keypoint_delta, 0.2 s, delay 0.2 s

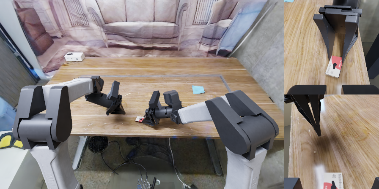R 6 607 388, -87 44 23, 30 11 95, 29. L -105 560 400, 82 57 2, 1 3 -100, 0. Camera 626, -1 73 69, 100 1 0

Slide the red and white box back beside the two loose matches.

R499471578504487534485477479 L475472478499500535492501534
